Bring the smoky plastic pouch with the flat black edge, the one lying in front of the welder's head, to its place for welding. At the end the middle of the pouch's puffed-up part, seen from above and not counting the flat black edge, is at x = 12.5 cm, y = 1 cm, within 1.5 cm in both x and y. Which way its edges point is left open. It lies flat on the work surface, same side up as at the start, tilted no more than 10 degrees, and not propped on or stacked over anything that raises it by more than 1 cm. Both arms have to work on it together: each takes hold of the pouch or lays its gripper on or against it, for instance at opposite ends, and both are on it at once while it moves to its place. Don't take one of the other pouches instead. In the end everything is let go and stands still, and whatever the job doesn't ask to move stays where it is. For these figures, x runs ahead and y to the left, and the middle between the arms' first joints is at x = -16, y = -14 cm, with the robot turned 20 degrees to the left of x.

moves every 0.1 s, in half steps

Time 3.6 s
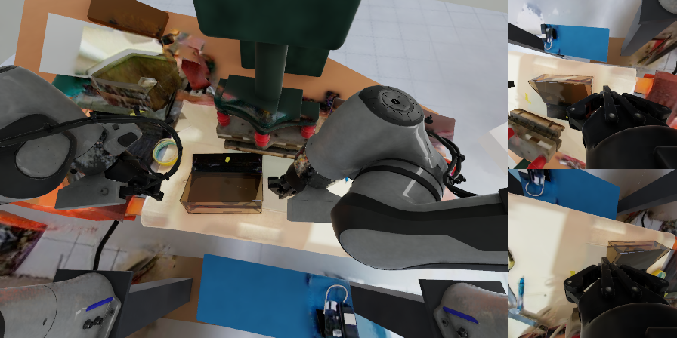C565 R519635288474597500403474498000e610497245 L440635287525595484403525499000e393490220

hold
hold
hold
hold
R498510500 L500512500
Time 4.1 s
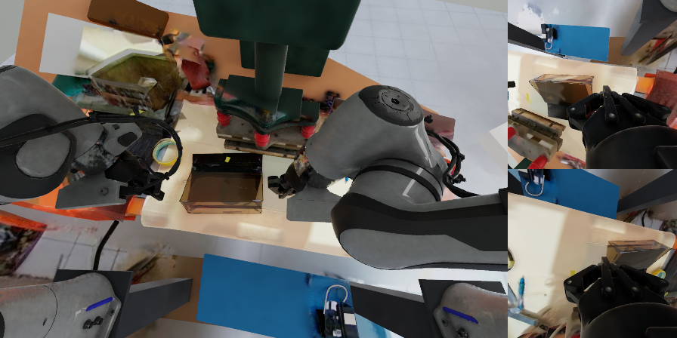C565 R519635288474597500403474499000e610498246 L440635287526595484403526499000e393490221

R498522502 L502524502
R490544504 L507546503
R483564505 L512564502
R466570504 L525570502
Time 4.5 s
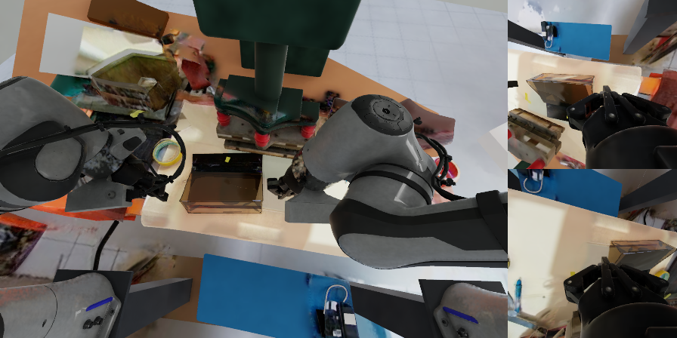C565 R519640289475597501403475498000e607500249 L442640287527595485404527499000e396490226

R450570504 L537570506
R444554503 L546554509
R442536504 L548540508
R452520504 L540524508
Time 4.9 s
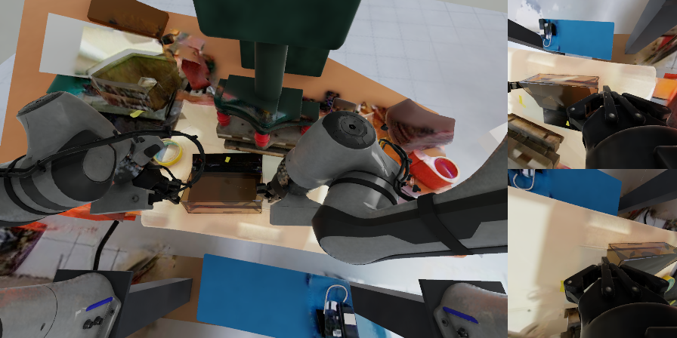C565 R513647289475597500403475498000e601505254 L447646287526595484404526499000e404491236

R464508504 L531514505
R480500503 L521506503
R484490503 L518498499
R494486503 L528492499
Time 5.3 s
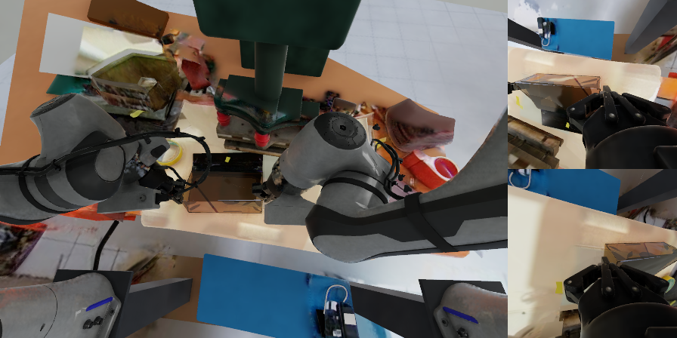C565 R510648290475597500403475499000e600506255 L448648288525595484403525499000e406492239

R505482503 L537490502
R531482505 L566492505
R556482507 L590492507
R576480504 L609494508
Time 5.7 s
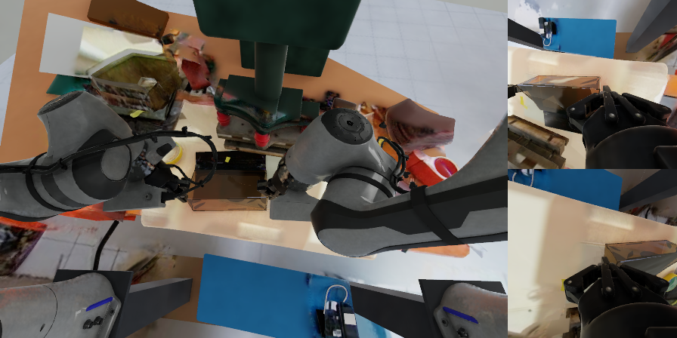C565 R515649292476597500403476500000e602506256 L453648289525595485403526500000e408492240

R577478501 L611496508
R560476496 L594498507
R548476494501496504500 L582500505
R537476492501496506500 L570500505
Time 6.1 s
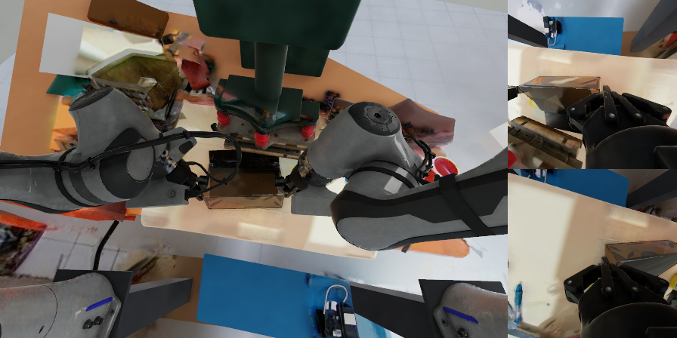C565 R526649293477597499403477501000e607503256 L464647290526595484403526501000e412493242

R531476493503496506500 L563500504
R525478494503496506500 L559498502
R521478494503496506500 L553498503
R515478493503496506500 L549498502
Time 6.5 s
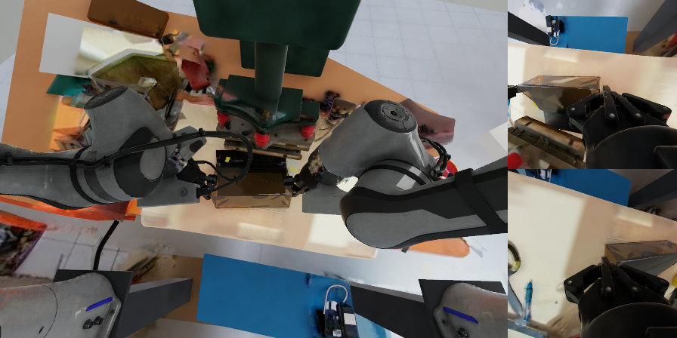C565 R531648294476597498403476501000e610502255 L469648291526595484403526500000e414494244

R513480494505496503500 L547496502
R511480494505496503500 L545496501
R511480494505496503500 L545496501
R507480495503496506500 L540496499
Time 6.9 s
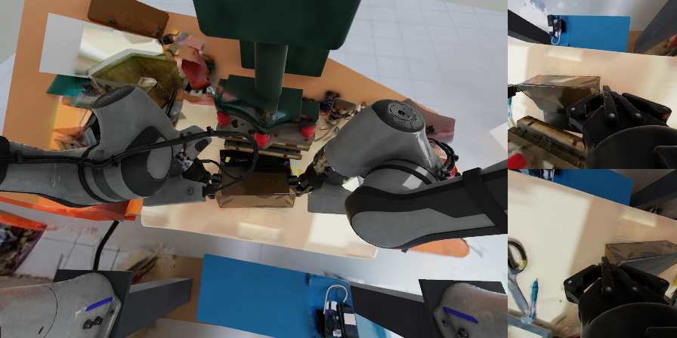C565 R534648294477597498403477501000e611501255 L472648292526595484404526500000e416495245

R501480494503496506500 L535496500
R497480494503496506500 L530496499
R493480493505496505500 L528496497
R491480493505496505500 L524496498
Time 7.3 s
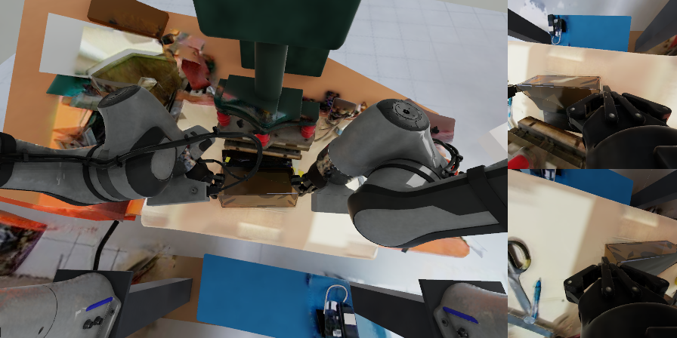C565 R535648294476597498403476501000e612501255 L473648292526595484403526500000e416495245

R489478494505496505500 L522496498
R487478494505496505500 L520494499
R487478494505496505500 L520494499
R487478494503496506500 L520494499
R495478495505496503500 L510494498500498502500
R505478493504496501500 L502494498
R531470493504496497500 L475484496499498508500
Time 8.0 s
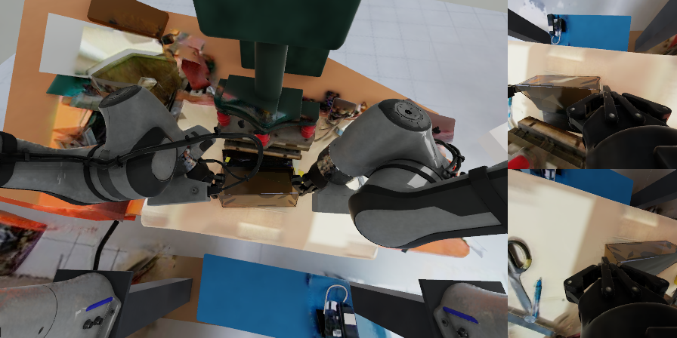C565 R535648294476597499403476500000e613500254 L473648292525595484403525500000e416495245

R557462490503496493500 L448476492500496512500
R579436487504496485540 L429446488499496516540
R594414482503496479540 L415420476497496519540
R584398478502496477540 L423400466497496519540
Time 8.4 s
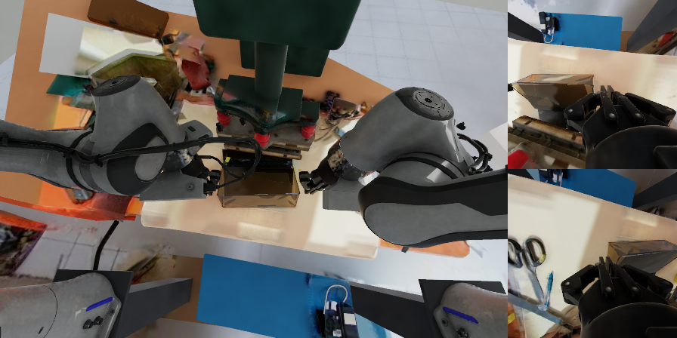C565 R541641294480598498402480500015e616496245 L468643293518597485402518501016e411493241

R571390474504496477540 L435390462497494517540
R554410473505496481540 L447410464498494514540
R542432475504496485540 L456432467498494512540
R535462478500496490540 L461462472497496509540
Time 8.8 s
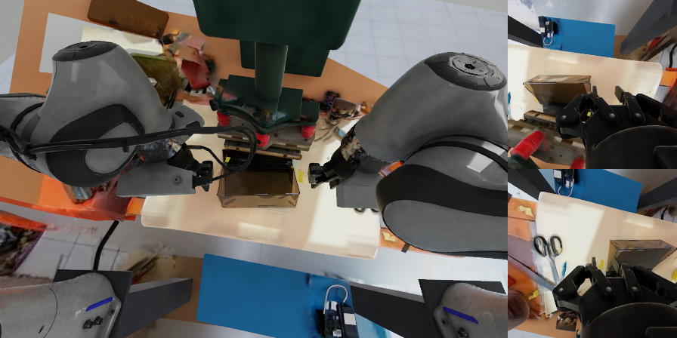C565 R546628293488599501401488499050e618491228 L465630291513598485401514500053e401490230

R529482481499498494540 L464484478497496509540
R523494482497498496534 L466496481497496507530
R519500481495498497526 L469500483497496507521
R517498481495498497517 L469500483497496507512
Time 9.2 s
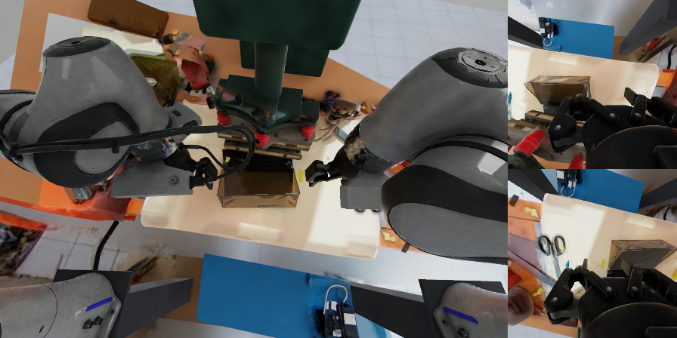C565 R547627293489599502401489499080e618491225 L464629290513598485401513500086e400490228

R515498483496498499509 L471500485497496507500
R514496487 L476498488499498506500
R511496494 L484496490
R510496498 L493494495
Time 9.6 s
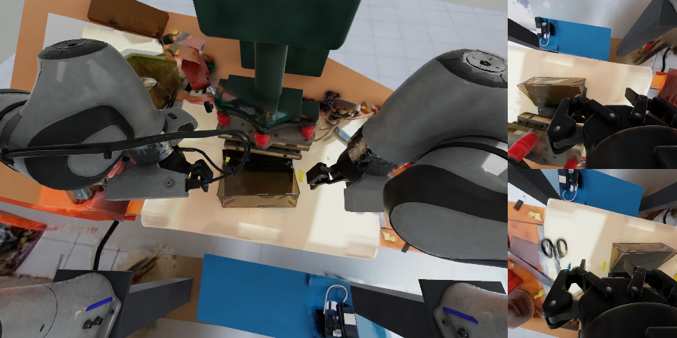C565 R548627290489599500401489499089e618491223 L461629288510598484401510499088e399490226

R506498501 L497496496
hold
hold
hold
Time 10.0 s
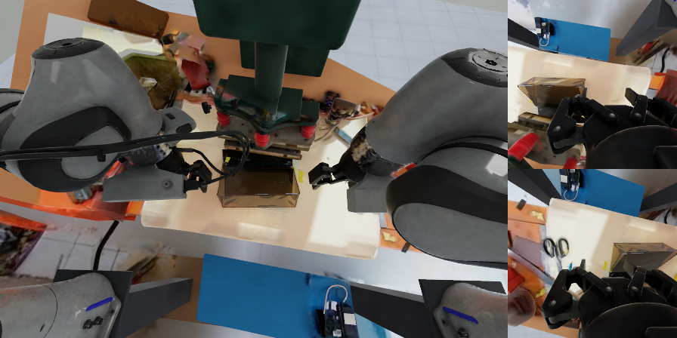C565 R549627290490599500401490498089e618491222 L460629288510598484401510499088e398489225

R496502501
R496502501
R496502501
R496502501
R496502501
R496502501
R496502501
R496502501
R496502501
R496502501
R496500501
R496500501
R496498501 L503500504
R496498503 L503500504
R496498503 L503500504
L503500504
hold
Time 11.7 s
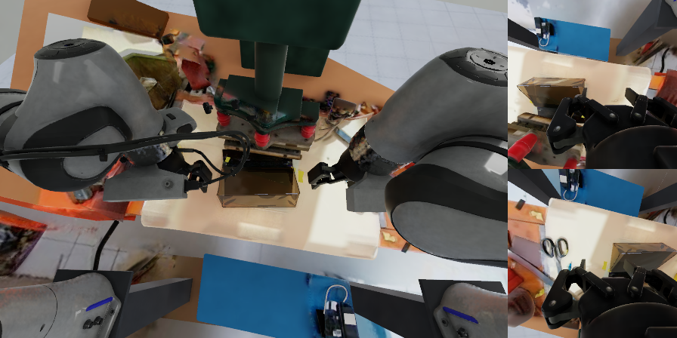C565 R549627290489599500401489498089e618491222 L460629288510598484400510499088e398490226

hold
hold
hold
hold
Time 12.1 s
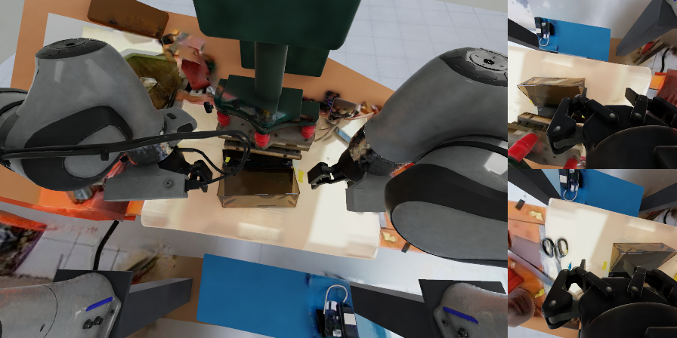C565 R549627290489599500401489498089e618491222 L460629288510598484400510499088e398490226

hold
hold
hold
hold
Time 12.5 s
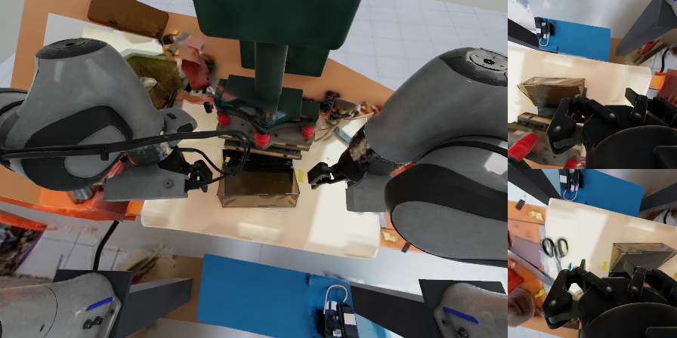C565 R549627290489599500401489498089e618491222 L460629288510598484400510499088e398490226

hold
hold
hold
hold
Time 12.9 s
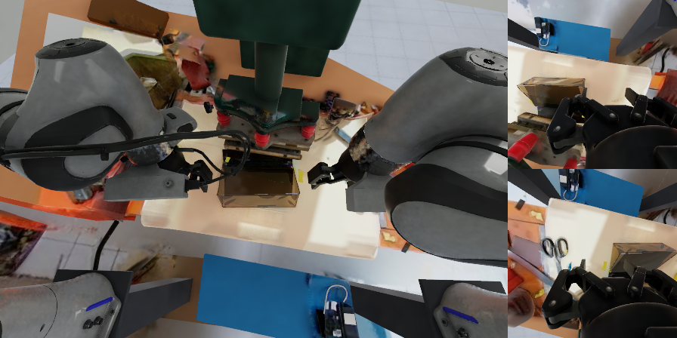C565 R549627290489599500401489498089e618491222 L460629288510598484400510499088e398490226

done
